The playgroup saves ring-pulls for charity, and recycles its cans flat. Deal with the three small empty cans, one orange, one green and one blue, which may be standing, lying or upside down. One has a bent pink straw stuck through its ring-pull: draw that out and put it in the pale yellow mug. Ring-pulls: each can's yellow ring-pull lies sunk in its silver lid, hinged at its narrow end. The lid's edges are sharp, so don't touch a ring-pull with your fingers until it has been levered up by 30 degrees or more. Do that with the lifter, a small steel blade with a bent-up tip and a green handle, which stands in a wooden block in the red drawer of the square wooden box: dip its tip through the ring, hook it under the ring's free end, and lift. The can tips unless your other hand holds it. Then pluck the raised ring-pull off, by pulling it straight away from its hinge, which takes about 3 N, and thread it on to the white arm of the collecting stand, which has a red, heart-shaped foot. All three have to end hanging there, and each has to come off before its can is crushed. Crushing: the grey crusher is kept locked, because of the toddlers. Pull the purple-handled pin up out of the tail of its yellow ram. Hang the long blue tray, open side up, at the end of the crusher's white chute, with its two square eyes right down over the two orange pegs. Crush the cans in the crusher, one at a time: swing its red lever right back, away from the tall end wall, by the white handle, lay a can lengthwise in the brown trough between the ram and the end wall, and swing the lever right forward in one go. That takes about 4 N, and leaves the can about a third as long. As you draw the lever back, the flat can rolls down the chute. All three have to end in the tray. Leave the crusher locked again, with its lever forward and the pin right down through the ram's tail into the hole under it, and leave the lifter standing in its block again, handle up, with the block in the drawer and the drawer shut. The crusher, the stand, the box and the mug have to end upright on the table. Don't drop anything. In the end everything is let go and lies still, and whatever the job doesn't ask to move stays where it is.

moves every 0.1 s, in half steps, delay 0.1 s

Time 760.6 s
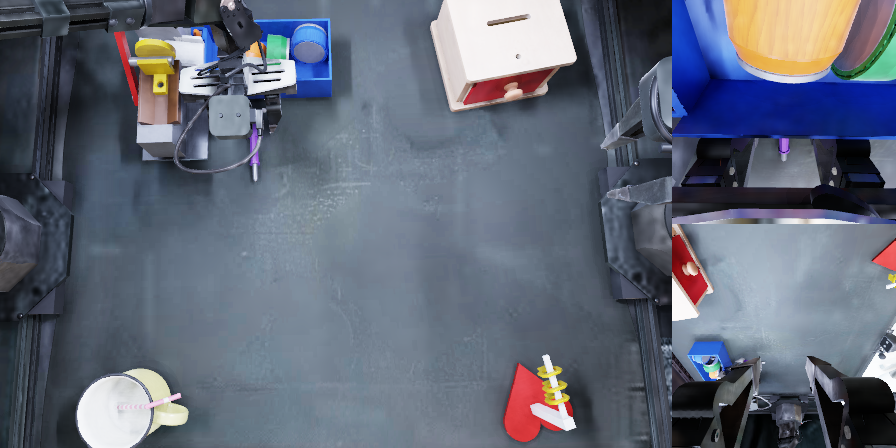C579 R562616288457590498503499400039 L469685322503593464600500509047

L498510500
L498506502
L498504500
L498504500
L498504502498500500460
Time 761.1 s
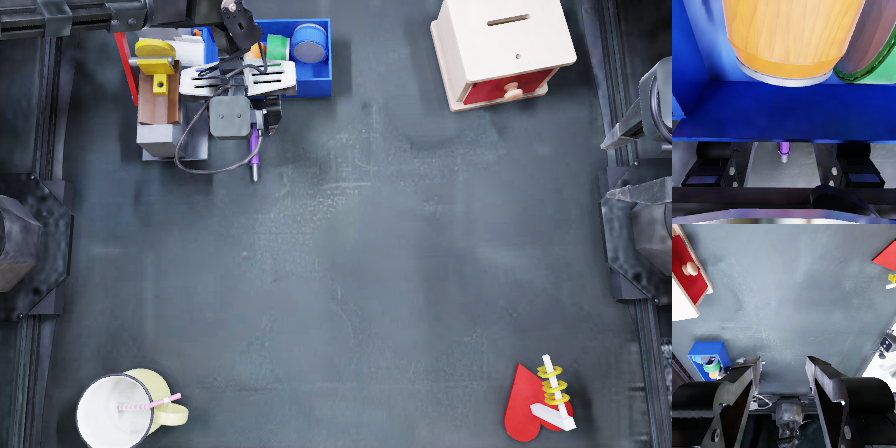C579 R562616288457590498503499400039 L469686322503593464600500509047

L498504500498500500460
L498504502500500500466
L496504502500500502476
L496504502500500502476
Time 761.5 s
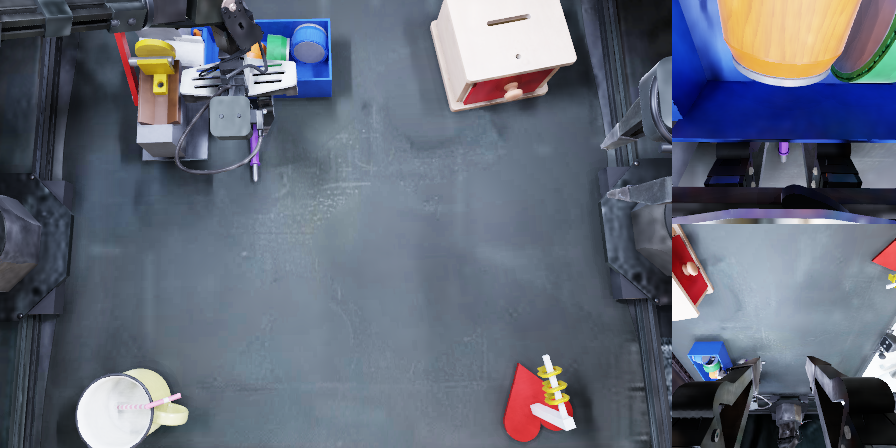C579 R562616288457590498503499400039 L469686322504593463600500509025

L496504502500500502476
L496486502
L498468502502500500490
L498442504514502499490
L501416510526502495490
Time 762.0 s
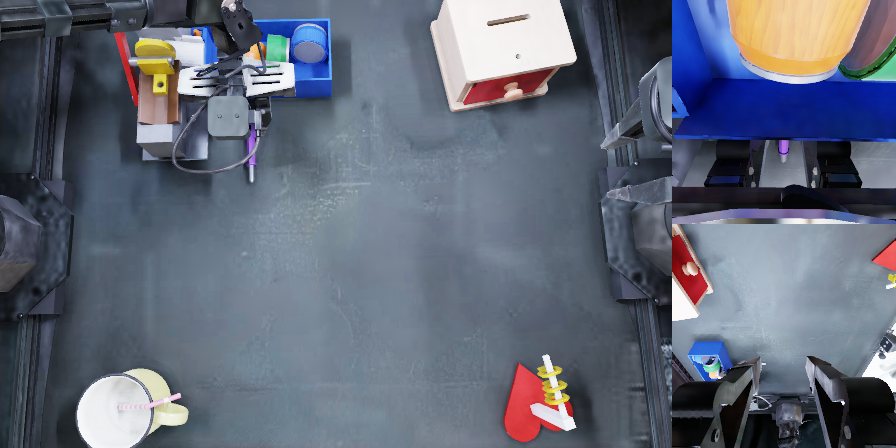C579 R562616288457590498503499400039 L468685322501593463600502508025

L500406508536506492490
L496406504543510490490
L490410507547510490490
L484410509549510490490
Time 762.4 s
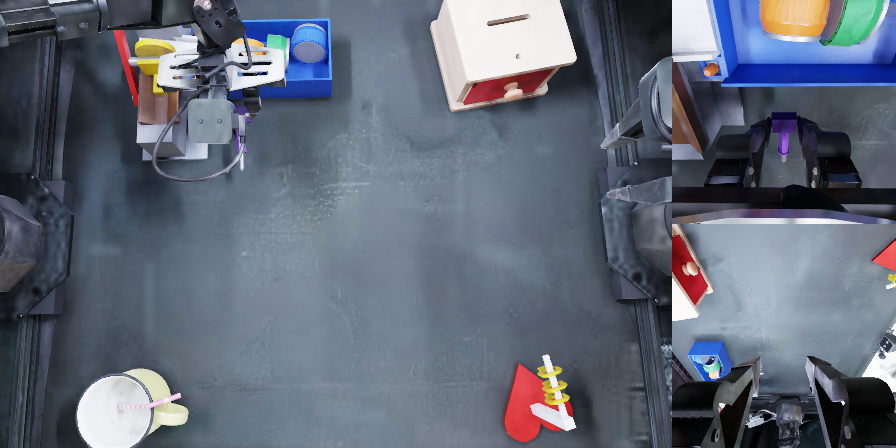C579 R562616288457590498503499400039 L466672323503599483600498505025

L477416511549510490490
L473418513547510490490
L469424512547510490490
L467426514547510490490
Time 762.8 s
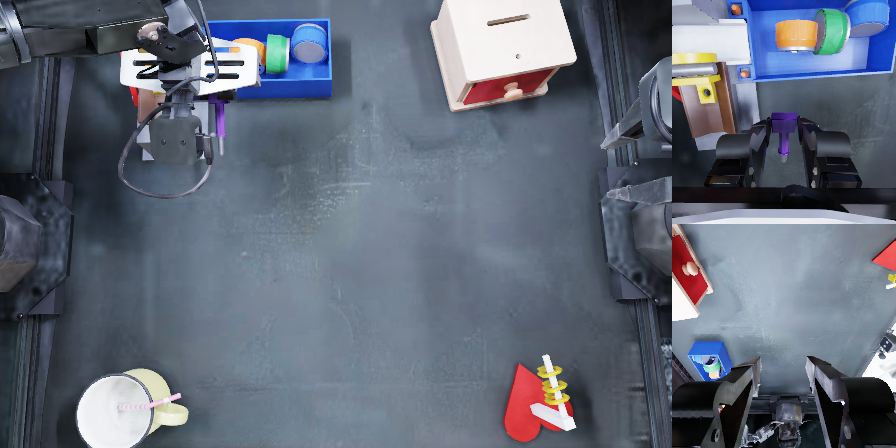C579 R562616288457590498503499400039 L460657325507599514600494497025

L465432514547512490490
L465436514547510490490
L463442514547510490490
L463444514549512490490
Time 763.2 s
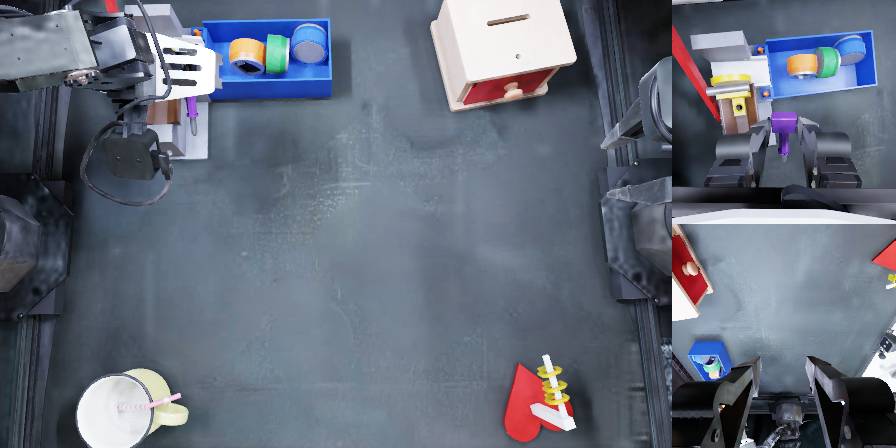C579 R562616288457590498503499400039 L454648328511593536599491491025

L463452514548512492490
L465456514546512492490
L469464512546512492490
L471468513546512492490
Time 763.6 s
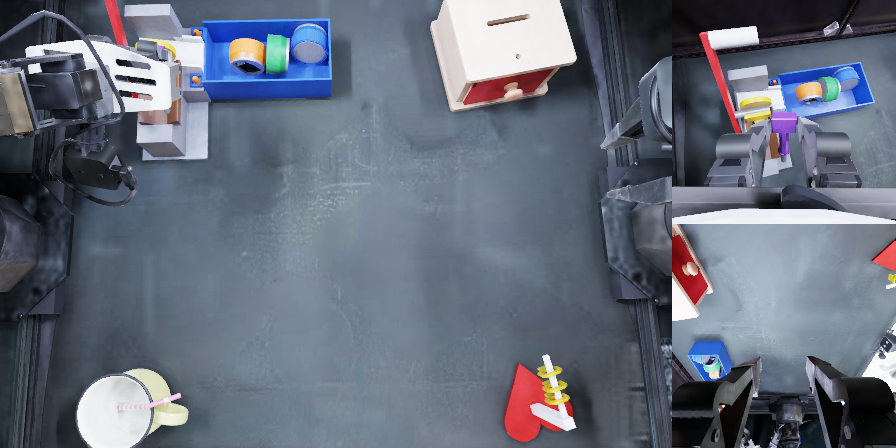C579 R562616288457590498503499400039 L446641330517579559598491483025

L475478511546512494490
L477482511546512494490
L484492509548514494490
L486498507548512494490
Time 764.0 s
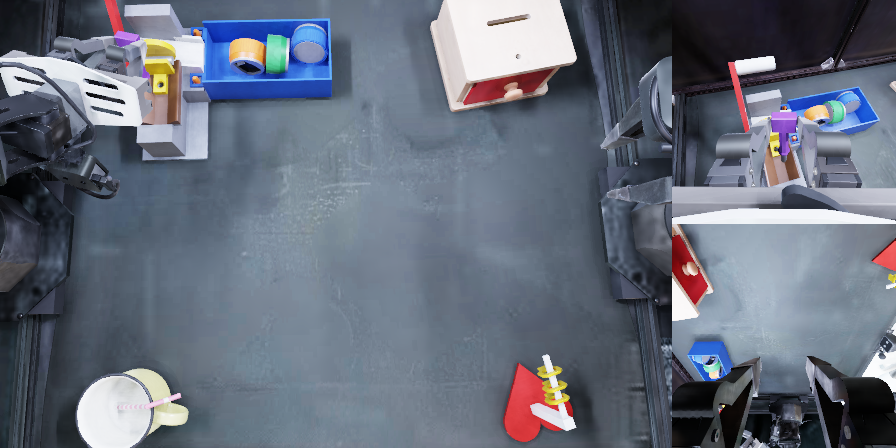C579 R562616288457590498503499400039 L441638332524559577597493476025

L494508504544514496490
L500514500540512498490
L504512500528510501490
L508512498518508503490
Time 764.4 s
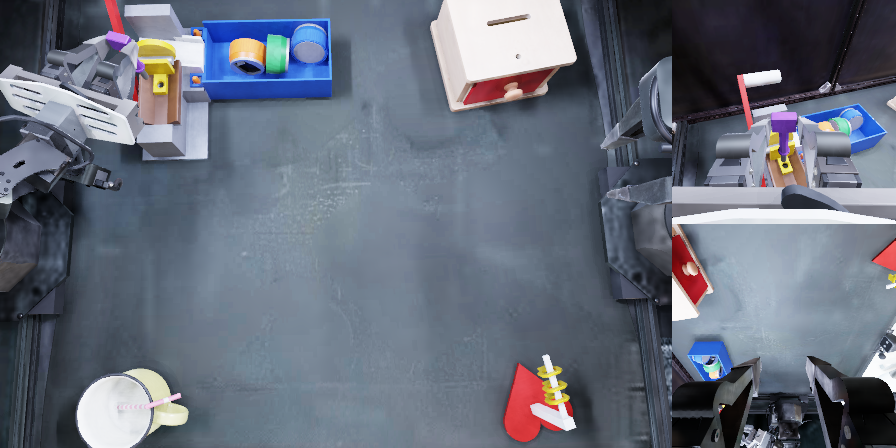C579 R562616288457590498503499400039 L438640333530537588595496469025

L508514498510506502490
L508516498506504502490
L508516498506504500490
L506516498506504500490
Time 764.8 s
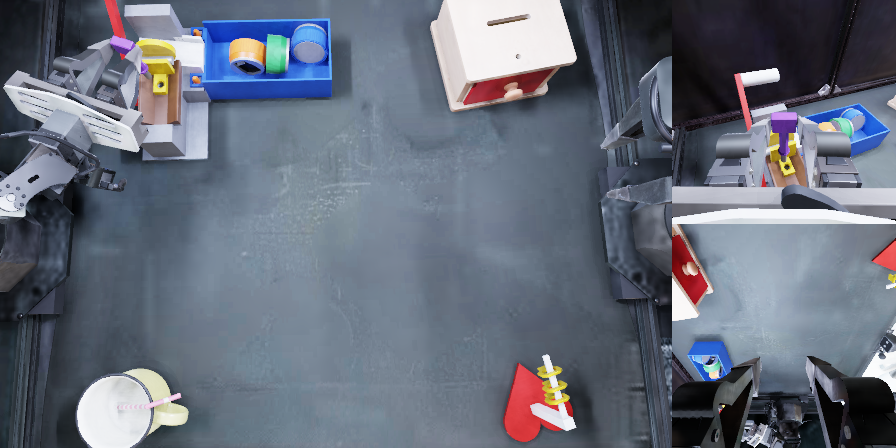C579 R562616288457590498503499400039 L438642333531534589595497468025

L506512498504504502490
L506506496
L506504496
L506502496
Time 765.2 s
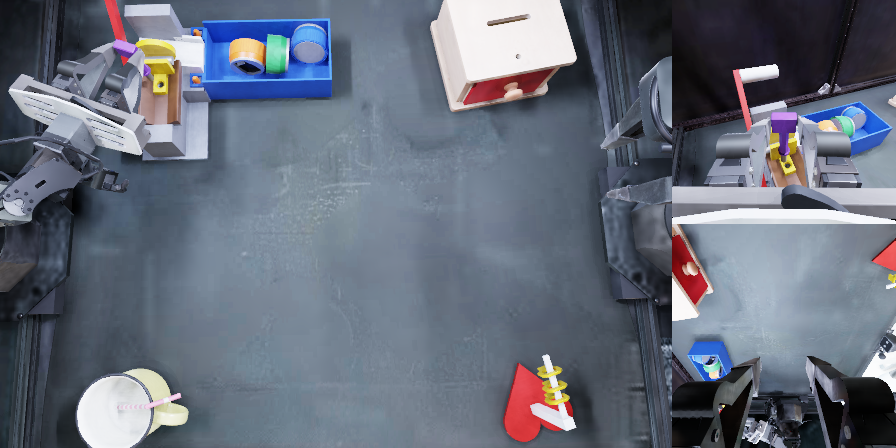C579 R562616288457590498503499400039 L438644333532533589594498467025

L506502498
L506500498
L504500498
hold
hold
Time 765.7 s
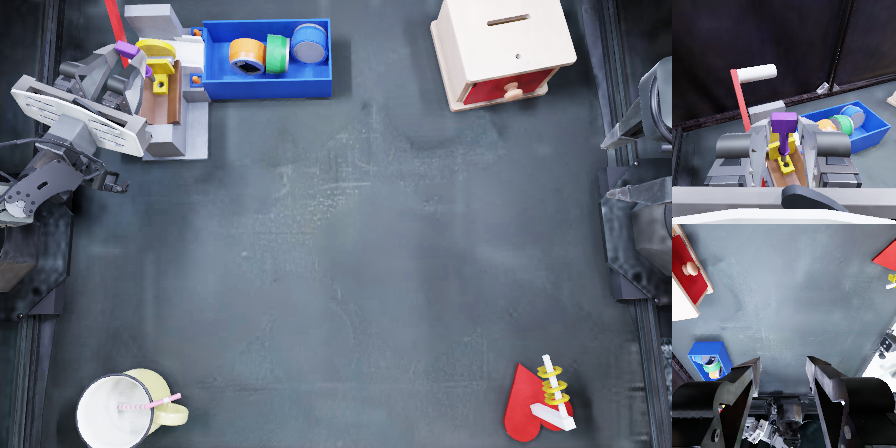C579 R562616288457590498503499400039 L439644333532533589594498466025

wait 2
L502500498500500496490
L506502498498500494490
L506502498
hold
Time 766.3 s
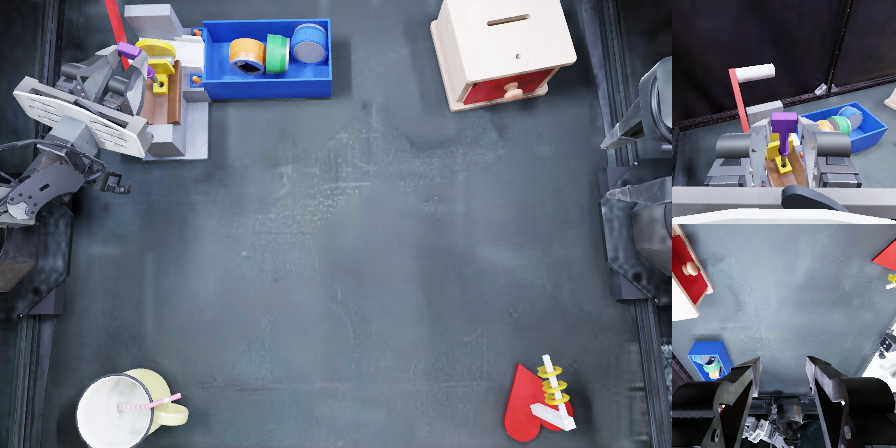C579 R562616288457590498503499400039 L440644333533532589594497466025

L502502500
L502506500
L502512502
L500514502498498500490
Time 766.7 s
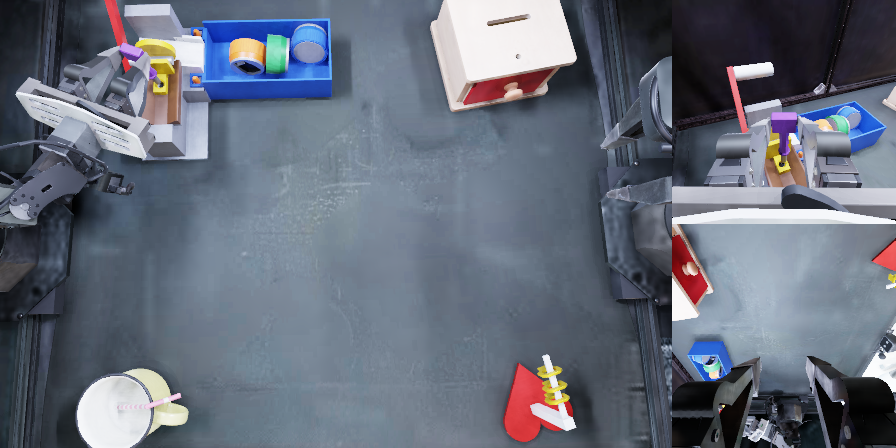C579 R562616288457590498503499400039 L440645332534532589594496466025

L500514502
L498514502
L500514502498496502490
L500518502
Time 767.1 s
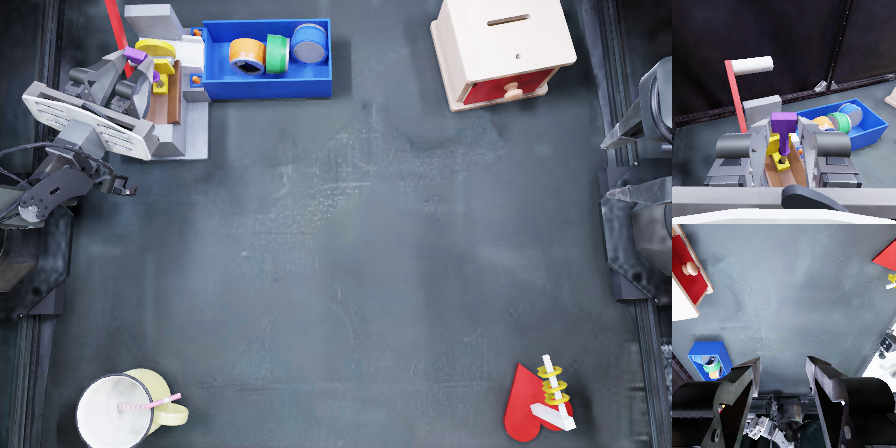C579 R562616288457590498503499400039 L440647333532533589594497467025

L500516502
L500516502
L502516500498498500490
L502516500
